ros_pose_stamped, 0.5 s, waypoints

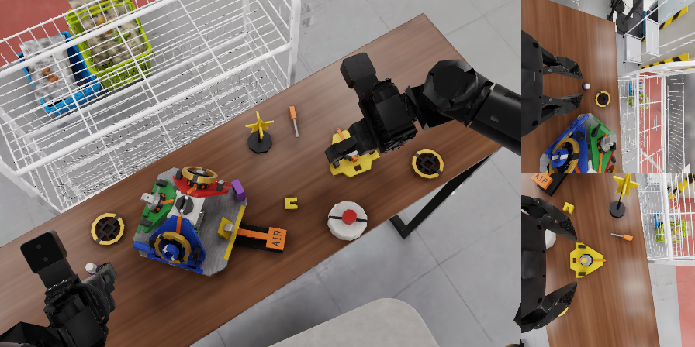R 424 -338 88, 18 -3 -98, -14 -99 0, 98. L 452 224 139, 50 -2 -87, -4 -100 0, 38. Camera 152 51 1089, 31 -18 -93, -51 -86 0
right_pose: {position: {x: 0.4240, y: -0.3378, z: 0.0884}, orientation: {x: 0.993, y: -0.070, z: 0.093, w: 0.009}}
right_gripper: {position: 0.0978}
left_pose: {position: {x: 0.4522, y: 0.2239, z: 0.1393}, orientation: {x: 0.966, y: -0.018, z: 0.257, w: 0.006}}
left_gripper: {position: 0.0377}

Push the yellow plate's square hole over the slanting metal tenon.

right_pose: {position: {x: 0.4303, y: -0.3372, z: 0.0503}, orientation: {x: 0.993, y: -0.074, z: 0.094, w: 0.008}}
right_gripper: {position: 0.0954}
left_gripper: {position: 0.0380}
